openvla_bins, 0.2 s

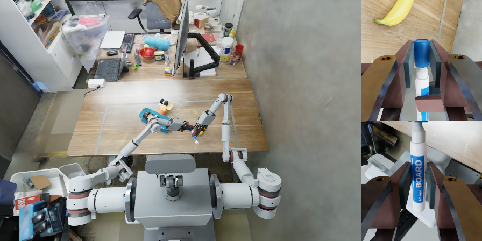R 94 95 1356, -47 73 50, 80 11 59, 16. L 69 51 1393, 75 17 64, 60 -59 -54, 16. Camera 1366, -2 -55 -83

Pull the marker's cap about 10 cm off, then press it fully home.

129 127 128 128 129 128 8 129 133 125 128 128 128 37
